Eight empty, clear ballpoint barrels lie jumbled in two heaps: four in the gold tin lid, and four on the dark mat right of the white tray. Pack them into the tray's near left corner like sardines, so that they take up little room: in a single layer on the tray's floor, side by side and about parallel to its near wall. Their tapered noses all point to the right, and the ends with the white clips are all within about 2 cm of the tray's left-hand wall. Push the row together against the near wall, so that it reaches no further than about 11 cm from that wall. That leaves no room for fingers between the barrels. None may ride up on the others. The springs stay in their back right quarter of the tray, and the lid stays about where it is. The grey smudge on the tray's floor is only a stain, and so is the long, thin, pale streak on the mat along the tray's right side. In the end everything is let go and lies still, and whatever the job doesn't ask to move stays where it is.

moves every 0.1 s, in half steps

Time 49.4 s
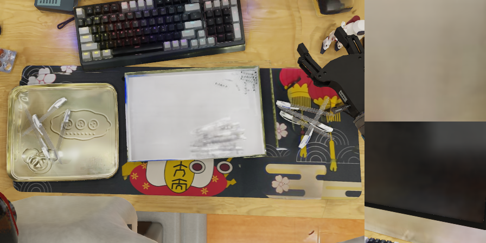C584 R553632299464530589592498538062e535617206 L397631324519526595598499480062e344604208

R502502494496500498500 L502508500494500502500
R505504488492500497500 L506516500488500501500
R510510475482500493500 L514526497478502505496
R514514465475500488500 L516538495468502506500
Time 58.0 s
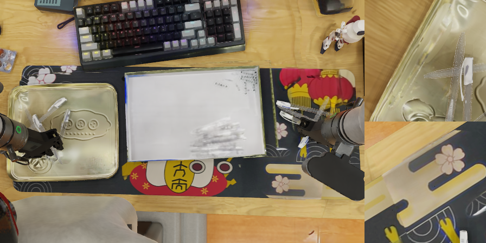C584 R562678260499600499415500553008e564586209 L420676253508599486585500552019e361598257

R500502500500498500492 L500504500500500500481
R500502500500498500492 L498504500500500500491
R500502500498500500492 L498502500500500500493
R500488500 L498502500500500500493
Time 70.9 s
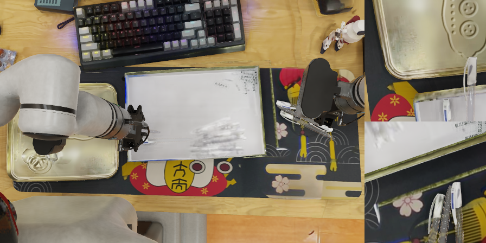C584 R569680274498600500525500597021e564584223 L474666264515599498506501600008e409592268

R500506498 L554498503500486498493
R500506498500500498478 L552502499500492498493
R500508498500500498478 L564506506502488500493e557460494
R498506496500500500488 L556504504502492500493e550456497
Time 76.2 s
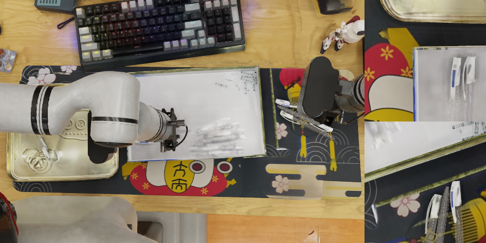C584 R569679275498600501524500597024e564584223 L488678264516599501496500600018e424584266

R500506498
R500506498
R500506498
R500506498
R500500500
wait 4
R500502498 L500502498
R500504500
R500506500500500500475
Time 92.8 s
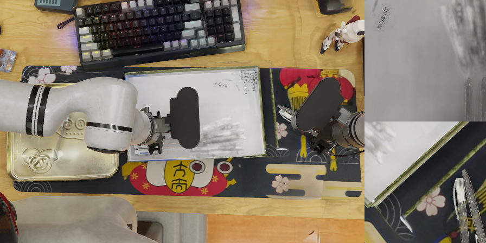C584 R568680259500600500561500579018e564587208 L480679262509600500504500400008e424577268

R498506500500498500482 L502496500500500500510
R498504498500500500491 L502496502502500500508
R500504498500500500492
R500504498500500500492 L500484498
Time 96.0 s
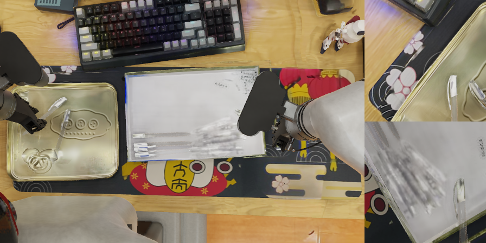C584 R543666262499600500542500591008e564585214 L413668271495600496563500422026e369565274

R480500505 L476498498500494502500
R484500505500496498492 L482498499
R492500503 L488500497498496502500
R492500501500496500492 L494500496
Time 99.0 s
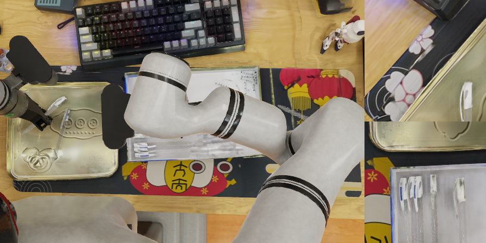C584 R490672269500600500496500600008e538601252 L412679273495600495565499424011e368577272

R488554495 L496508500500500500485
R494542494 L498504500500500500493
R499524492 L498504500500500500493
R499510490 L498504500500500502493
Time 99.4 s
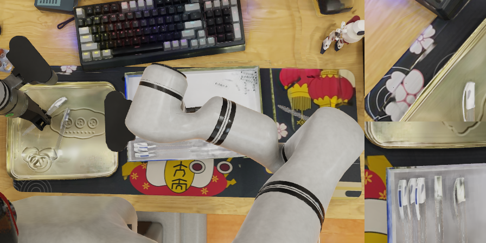C584 R489679268500600500496500600008e537604249 L412680273495600495565500424008e368577272

R498502494 L498490500
L498476500
R500500498500500500514 L500450500500498500493
R500500498500502500510 L502434500
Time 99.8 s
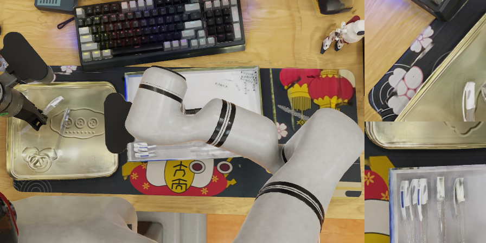C584 R489679268500600500496500600009e537604249 L412675272494600494566499425008e368574273

R500500500500502500508 L500448502500496500492
R500498500 L514468503500484500493
L528478500502472500493
R500486500 L542488501502468498493
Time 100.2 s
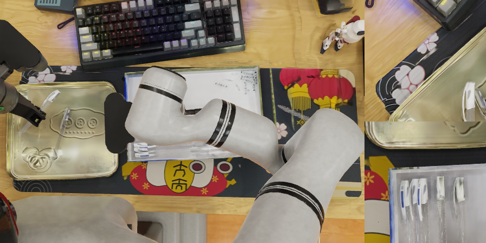C584 R489679267500600500496500600017e537604249 L415666273495600494574500433008e369569274

R500474500 L546498497500466496493e524520506
R512452501 L548502497500464496493e524524504
R522436501500502500500 L544502497498464498493
R520456503 L528502498498480498493
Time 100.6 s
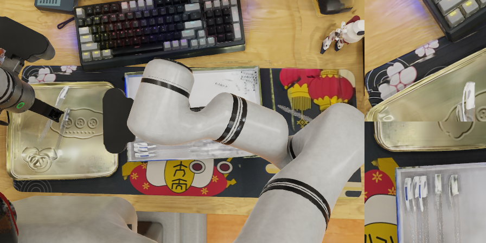C584 R491670267500600500497500600017e539601250 L424666273499600494590498456008e374573275

R540484503500506498500 L526500498500484498493
R562494500500512500500 L528500498500476498492
R576496501498514500500 L532500500500476498492
R574498499498514498500e557474456 L530502500498478498492
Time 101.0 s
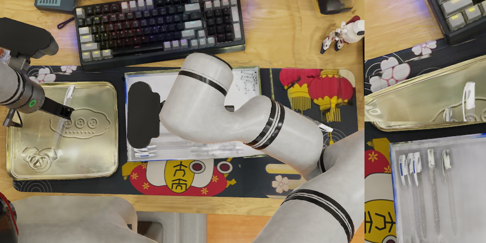C584 R502668268500600500504500600017e547598245 L430666273501600493596497471008e377574276

R576500499500516498500 L532500498498478498492
R578502499500514500500 L532500498498476498492
R552502497500510500500 L522500497500486498492
R550500497498512498506 L514500497500490498492
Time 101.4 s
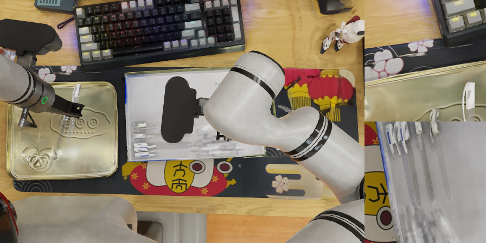C584 R514668268500600500512500599017e555594237 L434666272503600493599496484008e380575276

R560500500500512500506 L514500499500490498492
R578500499500514498505 L516500499498490498492
R550500495498510500500 L512500501500494500492
R548500499500510500500 L506500498498468502492
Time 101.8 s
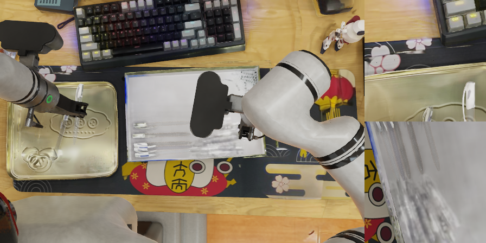C584 R526668268501600500519500598023e560590229 L437666272504600493599495490008e381576276

R560500500500512500500 L502500498498440504492
R580500497498516498500 L500502500498430506493
R548500497500510500500 L500502498498458504493
R548500499500510500500e506496474 L500500498498458502493e498518496
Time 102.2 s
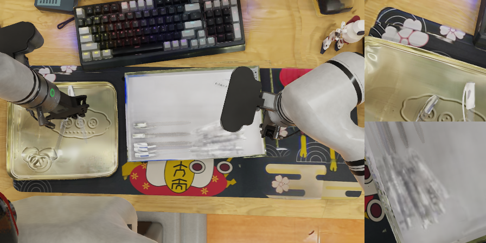C584 R538668268500600500527500596023e564586222 L437666273505600493594498535008e381577276

R560500500500512500500e506496472 L500500500498438504492
R574502499500516500500 L498502496496430506493
R546500497500510500500 L500502498498458504493
R544500499500508500506 L500502500498462504493
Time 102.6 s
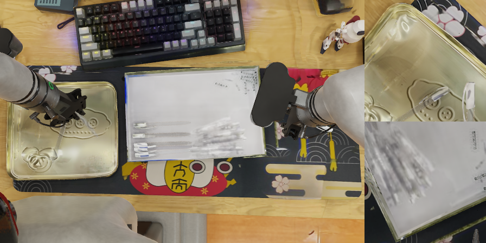C584 R550668268500600500534500594024e565585218 L437666272504600493572502569008e381580275

R548500501500508500506 L500502500498450504492
R552500499500512498500 L500502498498452502493
R538498498500508500500 L500500498498462502493
R532498500500506500500 L500500498498470502493
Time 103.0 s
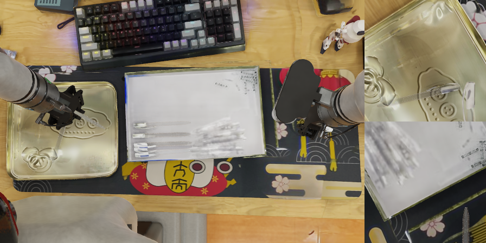C584 R558669268501600500539500592028e565583216 L437666272504600493549504587008e381581275

R520498501 L500500498500482502492
R514500501
R516500501500504500500
R518498501
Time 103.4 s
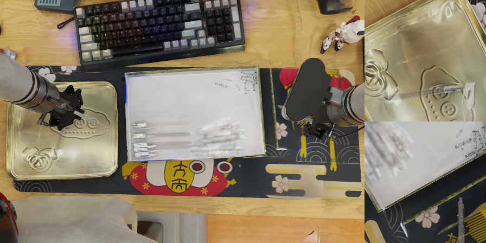C584 R562669268501600499541500591028e566583216 L437666272504600493542505591008e381581275

R514498501
R514498501500502502500
R514500501500504502500
R512498503
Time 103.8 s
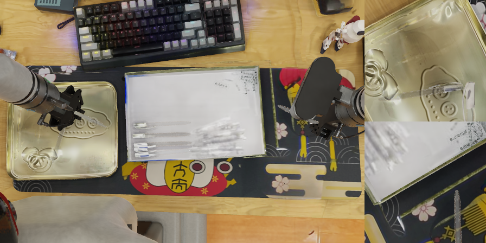C584 R565669267501600499543500590028e566582216 L437666272504600493542505591008e381581275

R504498504
hold
hold
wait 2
R494510506 L520500501500494500492
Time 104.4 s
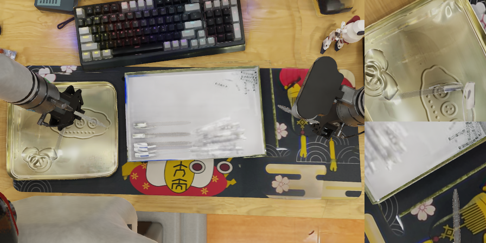C584 R566669268501600499543500590028e566583216 L437666272504600493541505591008e382581275

R487524509 L540502503500488500492
R486534507500502500500 L562500502502482498492
R488534507 L572500503502478498492
R490534505 L578500501502478498492
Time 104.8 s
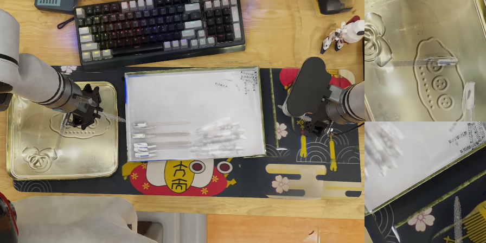C584 R563675269501600500544500590028e564586217 L449666273505600495527504596008e391582275

R492522503 L550500499502488498492
R496516500 L550500497502488498492
R500516500 L560500504502480500492
R500518498 L578500501502478498493
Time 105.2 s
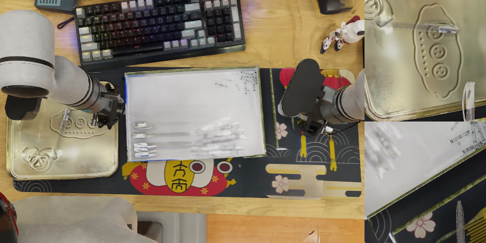C584 R563678270500600500544500590028e563588217 L460666274506600497514502599008e402582274

R500512500 L552500497500488498492
R500508500 L550500497500488498492
R500506500 L562500502502482498492
R500506498 L574500499502482498492
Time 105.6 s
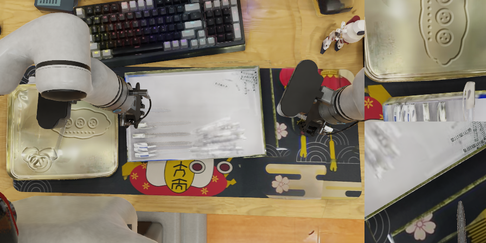C584 R563680270500600500544500590028e563589218 L472666274508600499502501600008e412582272

R500506498 L566512498502488498492
R500508498 L558522498502492498492
R500508498500500500471 L534544494e537502480
R498510498500502500472 L512560493e519510485
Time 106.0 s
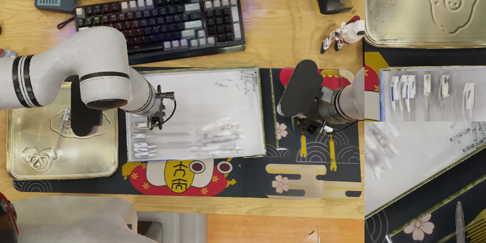C584 R563680270500600500544499590012e563589218 L481673274509600501496500600008e422582268

R498508496500500502483 L503548492
R500504496500500500493 L503534488
R500504496500502500493 L501520480
R500504496498502500493 L500510474
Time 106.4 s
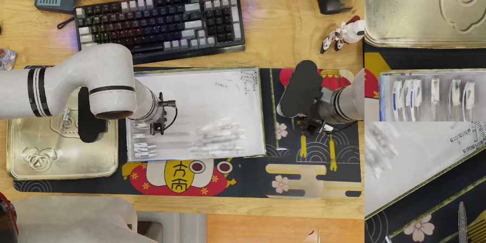C584 R563680270500600501544499590007e563589217 L481679272509600501496500600008e422584266

R500492496 L502502476e502486504
R500478494 L501500486e504480506
R498452496 L500498494
R500434498500498500493
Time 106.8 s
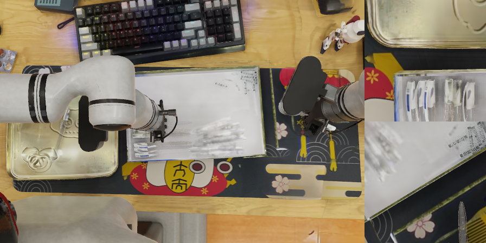C584 R562674270500600500544500590007e564586217 L481679268509600500497500600008e423582267

R502448496
R494466496500488498493 L502498502500500500514
R480474495498478500493 L502498502500500500510e506480504
R472484498498468500493 L500498502500500500508e506476504
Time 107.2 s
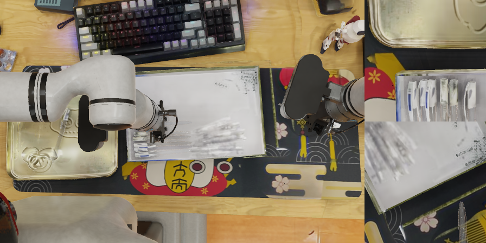C584 R560667270500600500536500593007e566582217 L481679268509600499497501600016e423581267

R470494502500464500493 L502498506
R464500502500462500493 L502486506
R464502502500462500493 L500474504
R464502504500462500493e495512512 L492452499502504500500
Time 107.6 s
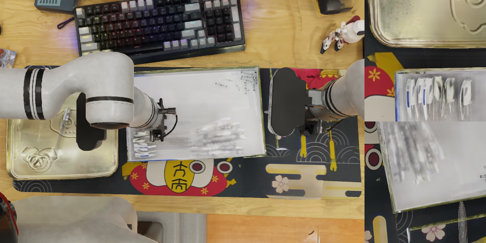C584 R553666270500600500506500600007e566582219 L481675268509600500497500600017e423577268

R466502502500464500493e495512512 L484434497500508500500
R478500501500478500493 L488454503e491456515
R480500501500478500493 L464482502502514502500e477468517
R474500502500468500493 L442492490500530504500
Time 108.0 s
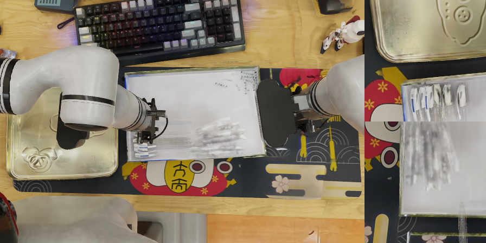C584 R547666271500600500485500599007e565583221 L476668267508600500508500600017e418571272

R466502502500464500493 L426494491500534504500
R466502502500464500493 L424498493500532504500
R478500501500476498493 L450500495500520502500
R480500503500478498493 L450500495498520502506
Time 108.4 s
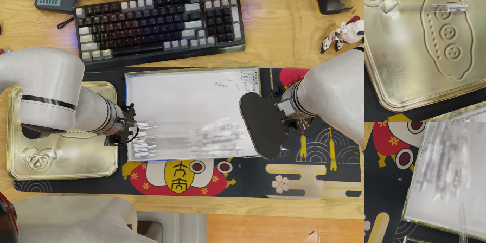C584 R542666271500600500464500593007e565583223 L464668265506600498529500596018e409569276

R474502502498470500493 L437500488498530502506
R478500503500478500493 L446500493498520504500
R484500501500486500493 L448500495498520504500
R488502497500486500493 L435500488498530504500
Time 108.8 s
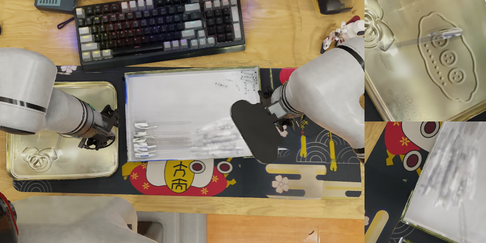C584 R538666271500600500451500587007e564583226 L453668263504600496547501588022e401568278

R492500499500490500493 L446502491498520502500
R496500500500452500493 L448500493498520502500e456504503
R498500500500410500493 L437500488498530502500e448504501
R502500500500438498493 L446502491498520504500
